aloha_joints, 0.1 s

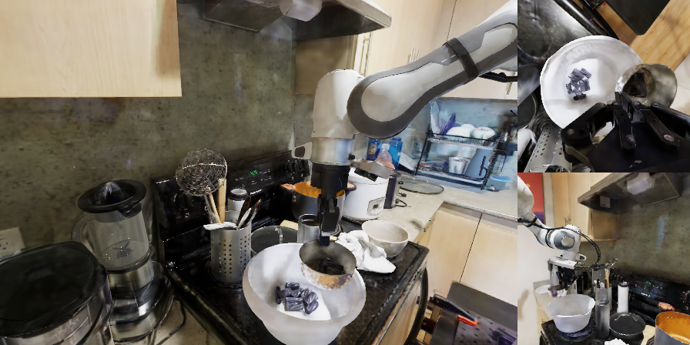R joints 34 -9 -12 -135 11 123 -21, 416 211 240, -9 13 -99, -59 79 16, 3. Camera 192 677 548, 64 -71 -31, -74 -68 3
[0.596, -0.161, -0.203, -2.364, 0.188, 2.147, -0.369, 0.04]

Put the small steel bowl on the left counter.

[0.633, -0.026, -0.180, -2.227, 0.255, 2.120, -0.424, 0.00]
